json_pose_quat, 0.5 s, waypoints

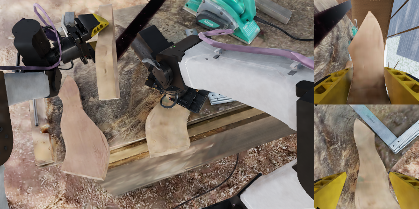R 319 -185 80, 34 -29 -90, -74 -67 -7, 94. L 509 -48 146, 26 -97 0, 1 0 100, 62. Camera 29 -23 595, 45 -17 -87, -32 -95 1
{"right": {"position": [0.319, -0.185, 0.080], "rotation": [0.062, 0.886, -0.404, 0.219], "gripper": 0.094}, "left": {"position": [0.509, -0.048, 0.146], "rotation": [0.700, 0.702, 0.095, 0.091], "gripper": 0.062}}

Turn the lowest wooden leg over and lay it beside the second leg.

{"right": {"position": [0.312, -0.192, 0.070], "rotation": [0.094, 0.898, -0.374, 0.211]}, "left": {"position": [0.510, -0.046, 0.145], "rotation": [0.700, 0.702, 0.096, 0.089], "gripper": 0.021}}
